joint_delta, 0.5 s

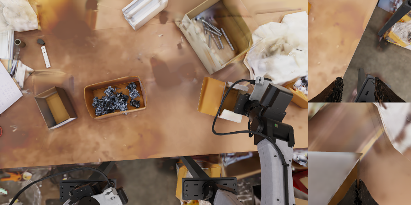R joints -18 89 59 -35 -2 -4, 342 -334 86, 40 -10 -91, -24 -97 0, 2. L joints -48 40 60 -83 7 13, 79 114 210, 21 -41 -89, -89 -45 0, 36. Camera 298 2 857, 4 -3 -100, -1 -100 3

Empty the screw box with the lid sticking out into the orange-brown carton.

R501513471540501499498 L500500500500500500501
